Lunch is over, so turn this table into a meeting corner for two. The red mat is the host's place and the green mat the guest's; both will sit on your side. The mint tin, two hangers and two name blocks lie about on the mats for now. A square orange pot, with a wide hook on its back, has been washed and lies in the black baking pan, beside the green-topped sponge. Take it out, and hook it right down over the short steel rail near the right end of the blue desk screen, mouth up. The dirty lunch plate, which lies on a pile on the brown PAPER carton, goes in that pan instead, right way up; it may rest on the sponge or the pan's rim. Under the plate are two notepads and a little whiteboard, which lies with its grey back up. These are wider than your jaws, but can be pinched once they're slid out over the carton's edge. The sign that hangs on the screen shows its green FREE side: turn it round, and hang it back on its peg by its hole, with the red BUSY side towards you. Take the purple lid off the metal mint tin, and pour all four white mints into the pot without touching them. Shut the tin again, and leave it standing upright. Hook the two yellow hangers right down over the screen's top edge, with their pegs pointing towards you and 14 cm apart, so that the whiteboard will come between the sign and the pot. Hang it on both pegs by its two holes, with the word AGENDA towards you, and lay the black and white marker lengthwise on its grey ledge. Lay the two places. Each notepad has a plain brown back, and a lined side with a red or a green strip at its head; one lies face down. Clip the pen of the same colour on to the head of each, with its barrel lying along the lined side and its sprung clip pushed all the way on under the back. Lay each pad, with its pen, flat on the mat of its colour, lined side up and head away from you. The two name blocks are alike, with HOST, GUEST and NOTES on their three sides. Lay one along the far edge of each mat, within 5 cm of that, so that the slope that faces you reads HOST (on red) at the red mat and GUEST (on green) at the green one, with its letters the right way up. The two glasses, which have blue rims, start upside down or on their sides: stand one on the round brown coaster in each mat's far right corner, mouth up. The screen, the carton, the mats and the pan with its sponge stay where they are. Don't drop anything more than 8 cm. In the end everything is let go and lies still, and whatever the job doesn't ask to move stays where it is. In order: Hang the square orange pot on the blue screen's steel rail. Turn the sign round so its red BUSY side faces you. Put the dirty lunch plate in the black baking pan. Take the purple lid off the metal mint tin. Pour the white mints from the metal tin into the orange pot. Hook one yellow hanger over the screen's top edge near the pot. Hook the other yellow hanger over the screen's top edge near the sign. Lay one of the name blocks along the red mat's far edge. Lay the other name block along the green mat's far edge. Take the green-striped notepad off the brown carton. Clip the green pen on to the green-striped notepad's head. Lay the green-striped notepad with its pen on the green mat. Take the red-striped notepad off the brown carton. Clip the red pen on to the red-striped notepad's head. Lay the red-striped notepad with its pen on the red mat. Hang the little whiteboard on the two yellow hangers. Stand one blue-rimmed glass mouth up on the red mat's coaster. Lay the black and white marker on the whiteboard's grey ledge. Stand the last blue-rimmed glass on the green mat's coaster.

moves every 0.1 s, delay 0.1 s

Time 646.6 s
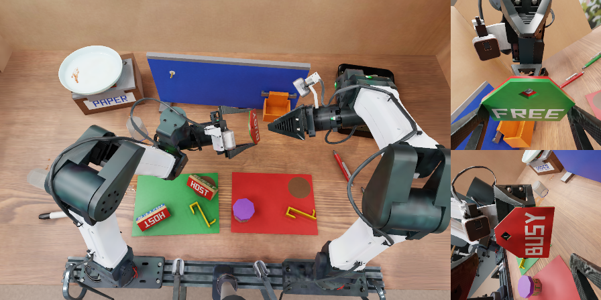C563 R530645341407535505531572562095 L520651342598495518517558421081

R488504498
R485506492496500502500
R485509490494500501500
R487511490493500501500
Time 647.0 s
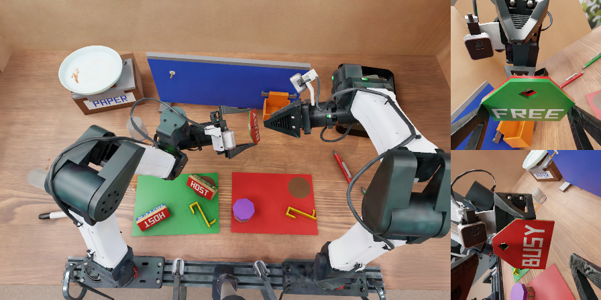C563 R526644343406534508530568567095 L520651342598495518517558421081

R489511490492500501500
R490511491492500500500
R490511491493500500500
R489512491494500500500
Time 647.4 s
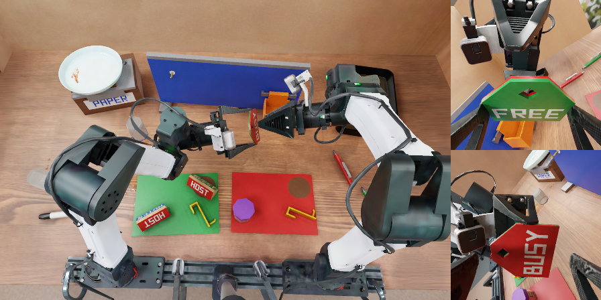C563 R523645344406533508530569566095 L520651342598495518517558421081

R492511490494500500500
R495511490493500499500
R497510491494500499500
R498510492495500499500
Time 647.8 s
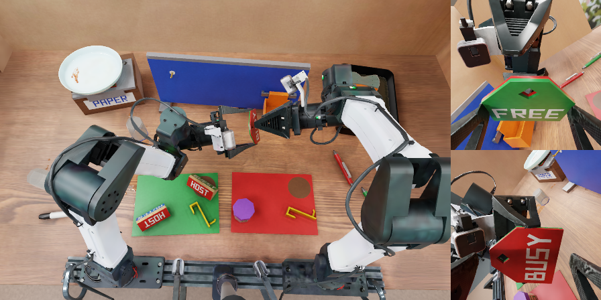C563 R522645343406533508530570565095 L520651342598495518517558421081

R498510492496499499500
R498510492496499499500
R498508494497499499500
R499506495
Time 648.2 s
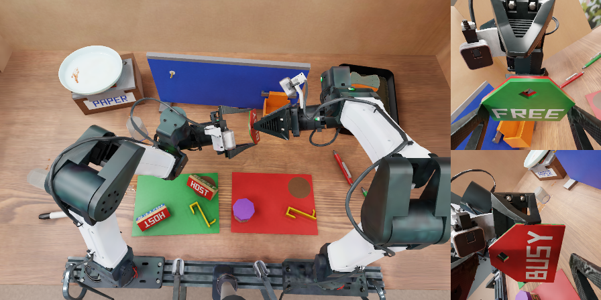C563 R521647342406533506529571563095 L520651342598495518517558421081

R500504497
R500503499
hold
R498502500
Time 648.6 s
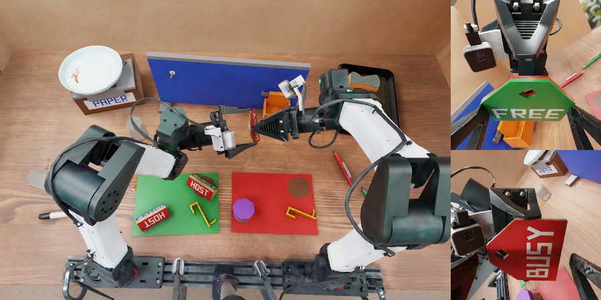C563 R521647341406533505529572562095 L520651342598495518517558421081

R495503500
R495503501
R495502501
R494502502
R495502501
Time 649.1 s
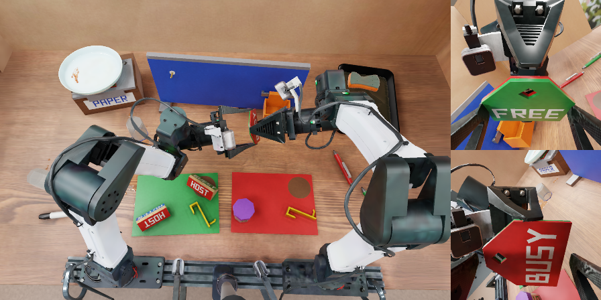C563 R519648341406533505528571564095 L520651342598495518517558421081

R498501501
hold
R500500502
hold
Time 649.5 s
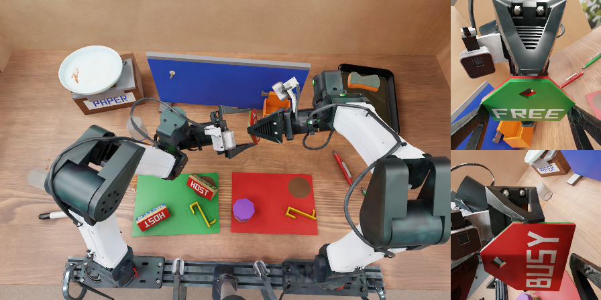C563 R518649341406533505529572563095 L520651342598495518517558421081

hold
R501500501500501500460
R500500501500501500460
R501500501500501500460
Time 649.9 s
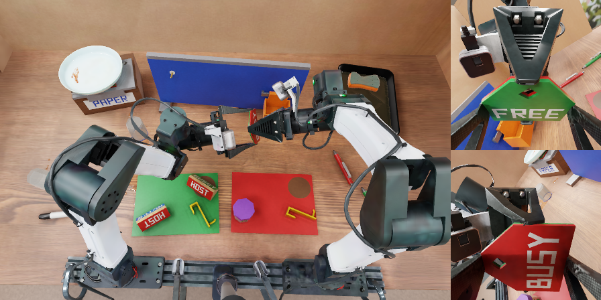C563 R518649341406533505529572563079 L520651342598495518517558421081

R501500501500500500460
R501500501500500500460
hold
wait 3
L500500500500500499514
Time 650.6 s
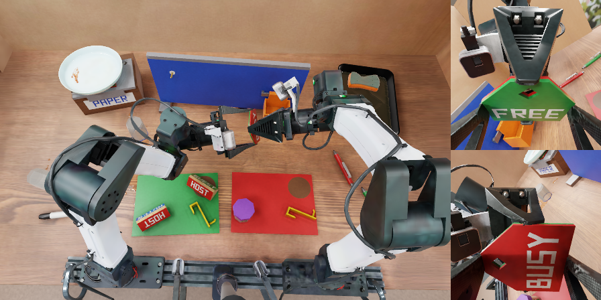C563 R518649341406533506529572563079 L520651342598495518517558421081

L500500500500500500514
L500500500500500500512
hold
hold
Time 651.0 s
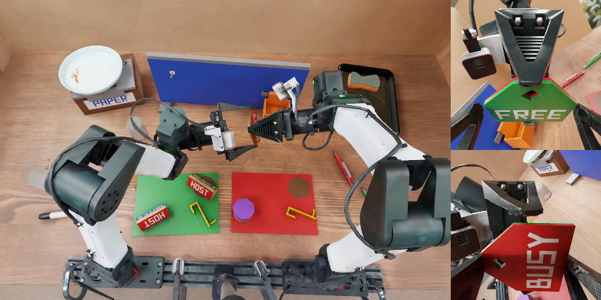C563 R518649341406534505530572562079 L520650342598495518517559421094

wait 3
L490502499498498500500
L479503497497497499500
L472504493497497499500
L469502489
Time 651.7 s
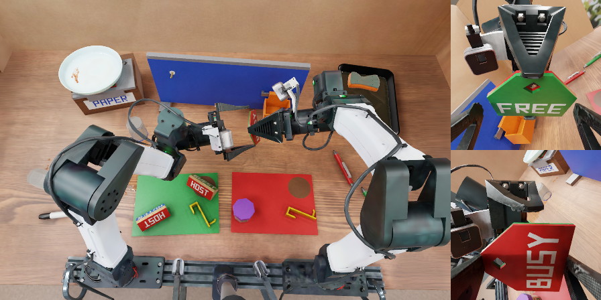C563 R518649341406534505530572563079 L516652343598495521520557420094

L462499483499499500500
L453497479499499500500
R489496508501504493490 L441496479493486501500
R478492516503508486490 L435495480487474502500
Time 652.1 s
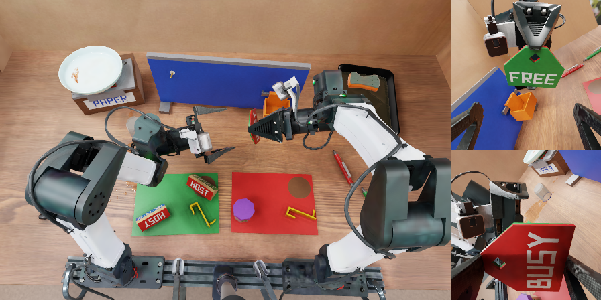C563 R518649342406534507530570564079 L500653341596498529526553419094

R462496521501518477490 L432490481486466502500
R454501522498529472490 L429487488488460503500
R454519521495542473490 L427480493491457504500
R460536524495552475490 L425471497495456506500
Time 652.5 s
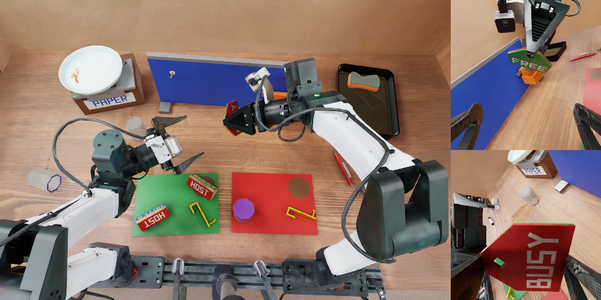C563 R499649348418554520553557563079 L478649336579512561553538424094

R468539526497559486490 L423472496494456508500
R475540527500562495490 L421474496492456509500
R481538530502562505490 L420473494491456510500
R486537529503560512490 L419475492489456511500
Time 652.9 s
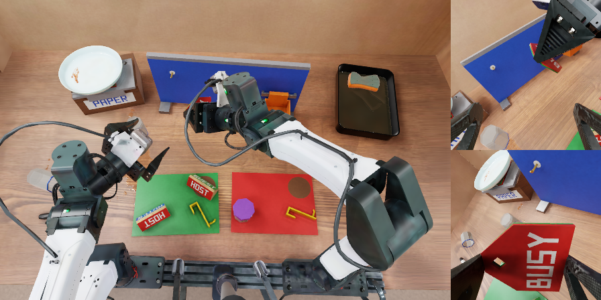C563 R480653355437553557577552537079 L454644333542530586580532449094

R486524529505557522490 L417479491486457512500
R485511529507553529490 L416484490482458512500
R487509526507549533490 L417485488481459511500
R487503524508546537490 L418486486480459511500
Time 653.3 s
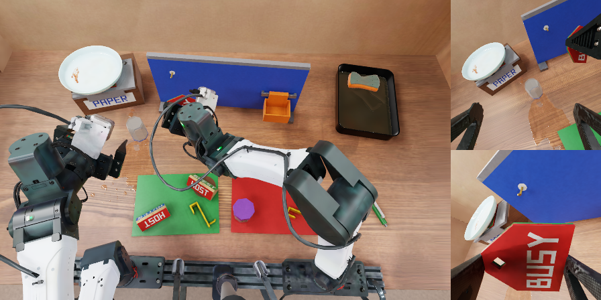C563 R467659363458532585571570508079 L429639330500552586593531481094

R489503520508542540490 L432487487484467510500
R489506516508539542490 L446487489488474510500
R490508514506535543490 L467492492493484507500
R491509511506532543490 L481494494497490505500
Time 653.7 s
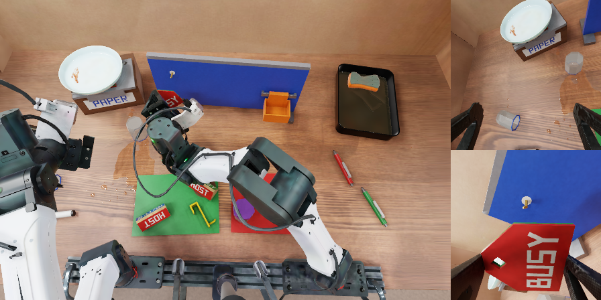C563 R457661370481508598537593499079 L411636329472564572592538502094

R498506507505528538490 L493497497499496503500
R504506502503524531490 L499497500500500502500
R509504498501517520490 L501496500
R510502497501512513490 L500496500
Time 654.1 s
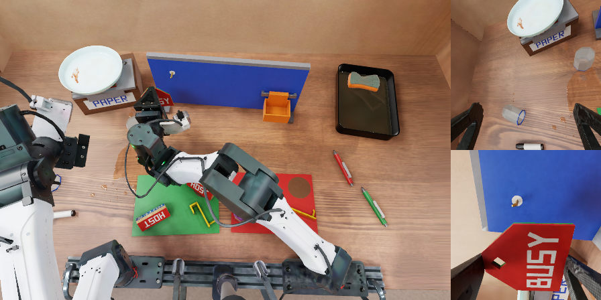C563 R453662372500499600505600501079 L410637328470565570592539503094

R509502496500508507490 L500496500
R507504496500506504490 L499496500
R505505496500505502490 L499496500
R505505496500504502490 L499496500
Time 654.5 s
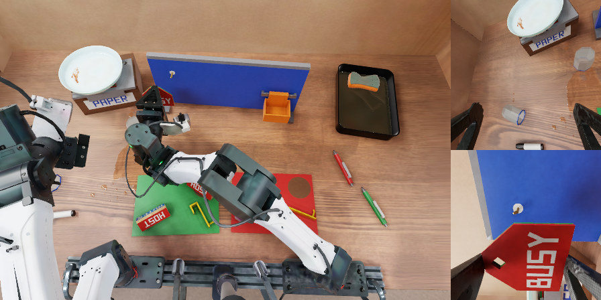C563 R455662372504499600500600501079 L410637328470564570592539503094

R503505497500503501490 L500497500
R502504497
R501503499
hold
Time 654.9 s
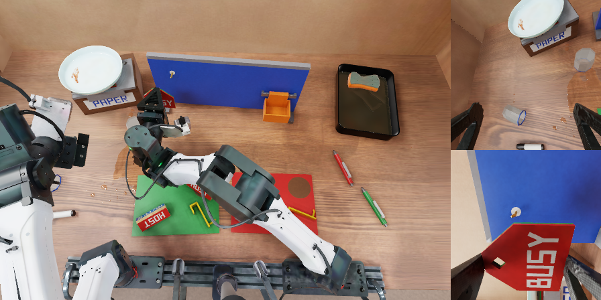C563 R455663371507498600499600502079 L410636328470564571592540503094

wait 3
R506500510
R511500519
R510501518
R510501519
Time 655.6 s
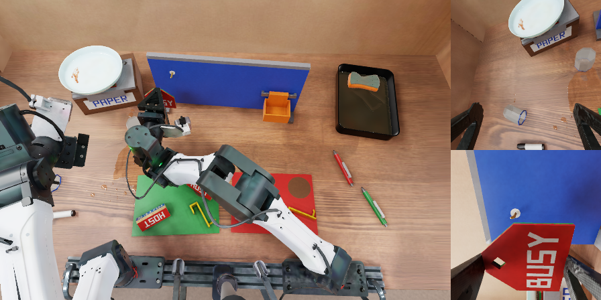C563 R457663373508498600499600502079 L410636328470564571592540503094

R509501517
R507501516
R507501517
R508502517
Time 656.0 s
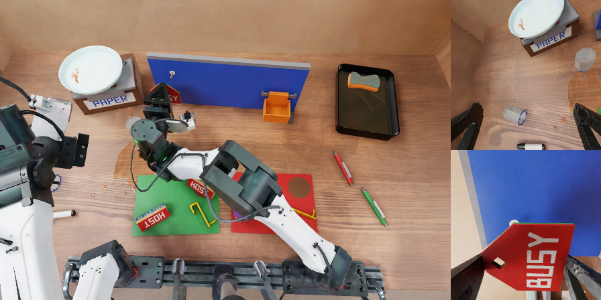C563 R460663377509498600499600502079 L410636328470564571592540503094

R507501517
R506502514
R505502513
R504501513
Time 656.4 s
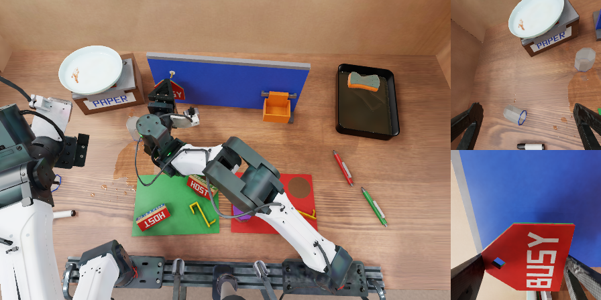C563 R462663380509498600499600502079 L410636328470564571592540503094

R505501513
R504501512
R502500509
R500500506500499500490
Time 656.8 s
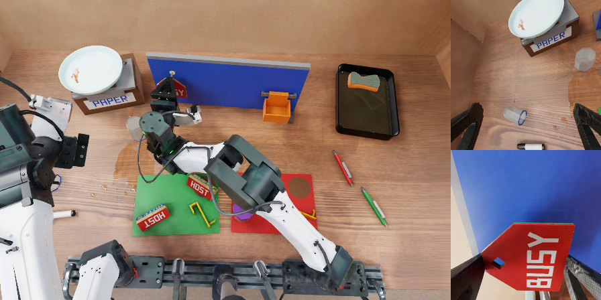C563 R463664382508499600499600501079 L410636328470564571592540503094

R499499505
R500499505
R500498505
R500498505
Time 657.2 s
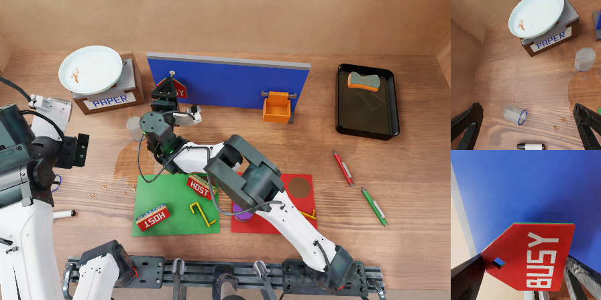C563 R463664382508499600499600501079 L410636328470564571592540503094

R500498505
R500499504
R501500504
R501500503
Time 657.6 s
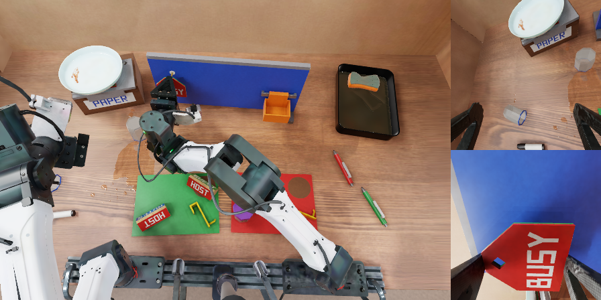C563 R463663383508499600499600502079 L410636328470564571592540503094

R501500502
hold
hold
R500501502
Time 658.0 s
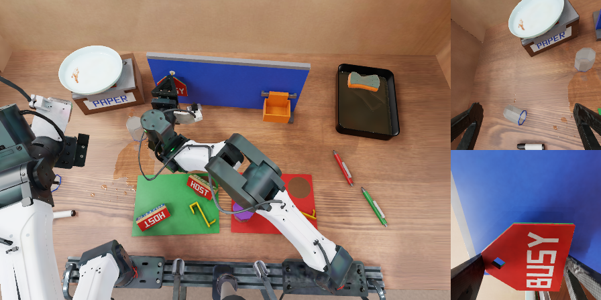C563 R463664383507499600499600501079 L410636328470564571592540503094

R500503504499500498490
R500503505
R501503506
R501502506
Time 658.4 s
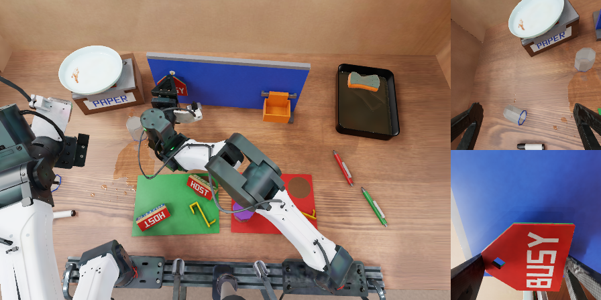C563 R463664384507499600500600501079 L410636328470564571592540503094

R501502506
R501502506
R500502506
R500501506
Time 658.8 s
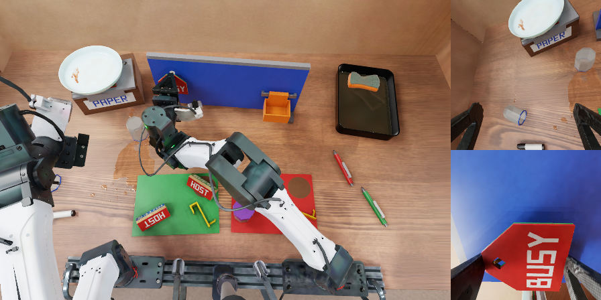C563 R463665386507499600500600501079 L410636328470564571592540503094

R500501506500500500490
R501500506501500501490
R501500506
R501500504
